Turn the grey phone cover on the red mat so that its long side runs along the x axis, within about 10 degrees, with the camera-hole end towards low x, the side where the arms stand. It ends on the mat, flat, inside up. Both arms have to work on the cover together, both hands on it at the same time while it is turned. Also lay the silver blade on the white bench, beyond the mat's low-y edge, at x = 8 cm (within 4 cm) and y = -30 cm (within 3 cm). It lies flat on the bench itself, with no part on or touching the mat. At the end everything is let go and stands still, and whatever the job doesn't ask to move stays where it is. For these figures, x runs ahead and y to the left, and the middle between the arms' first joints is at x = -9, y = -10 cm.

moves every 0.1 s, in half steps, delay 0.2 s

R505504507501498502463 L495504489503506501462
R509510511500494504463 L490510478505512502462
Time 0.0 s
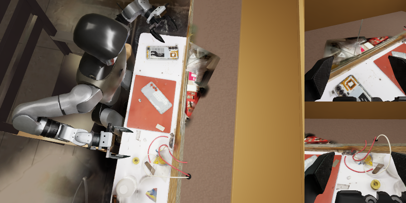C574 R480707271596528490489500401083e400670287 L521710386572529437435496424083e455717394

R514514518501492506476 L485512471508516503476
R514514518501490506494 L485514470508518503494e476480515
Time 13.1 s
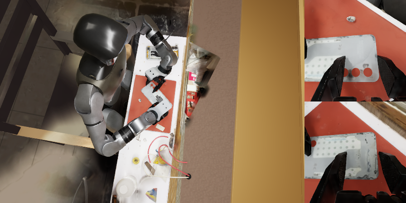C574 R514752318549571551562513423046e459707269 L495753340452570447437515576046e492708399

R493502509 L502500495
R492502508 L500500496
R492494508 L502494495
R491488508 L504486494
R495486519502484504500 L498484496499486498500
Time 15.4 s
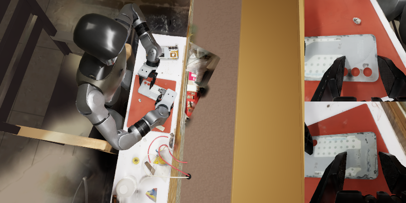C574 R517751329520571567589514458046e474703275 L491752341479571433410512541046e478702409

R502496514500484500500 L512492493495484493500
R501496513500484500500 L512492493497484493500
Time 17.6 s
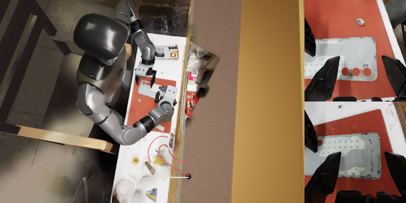C574 R516751333507571570594518472063e479702278 L490751342491571430405515528063e473699412

R519474488499514494473 L505472515492494508500
R518482486499516492485 L509482520491492508500
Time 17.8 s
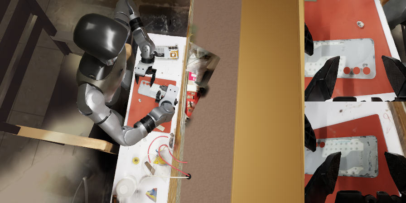C574 R517747333508571570594518472058e479701278 L490748342492572431405516528063e473697413

R517486484498518494500 L514484522490492507500
R516486482498518494500 L514484522490492507500
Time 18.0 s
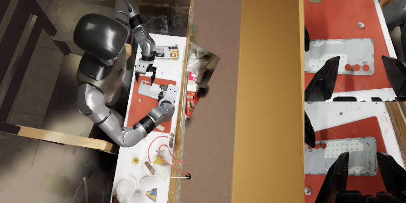C574 R517746333510571570594517469038e478700277 L491746344492570429404514525063e472695414

R516486482499518494500 L513484525490492507500
R516486482499516492500 L511484521492492506500
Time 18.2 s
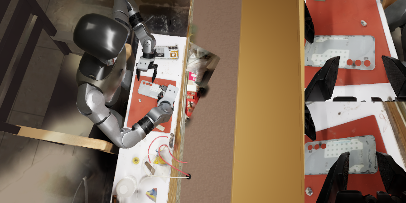C574 R517746332512571569593517466038e478700276 L492745346493569428404514523063e471693414

R517486484499516492500 L517486519492492506500
R517486484497518493500 L521486517492492508500
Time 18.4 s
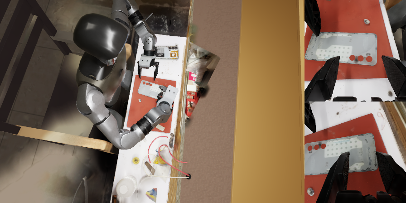C574 R516746331515571568591517462038e476701275 L494744348495567426403513519063e470692415

R516488482498518494500 L521488519491492508500
R516486482498518494500 L521490519491492508500
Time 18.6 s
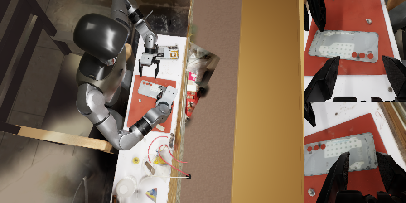C574 R516745330518572567589516458038e475701274 L496743350496565424402512515063e470691415

R515488480497518493500 L521490519492490508500
R515486480497518493500 L523490518492490508500
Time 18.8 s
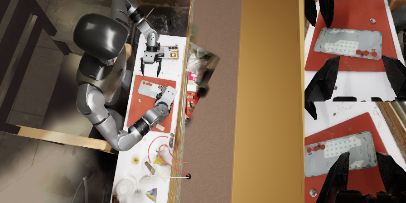C574 R516745330521572566588516455038e474701273 L498742352497563423401510513063e470690415

R515486480497516493500 L521490517492492508500e493508499
R516486482498518494500 L521490517492492508500
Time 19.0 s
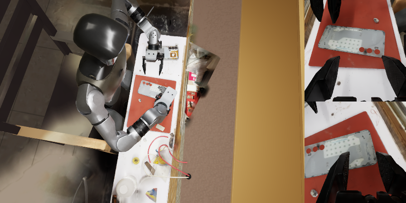C574 R516745329523572565586516452038e473702273 L500741353498562422401509510063e470690415

R515488480498518494500 L523490518492490508500
R515488480498518494500 L526490519492490508500
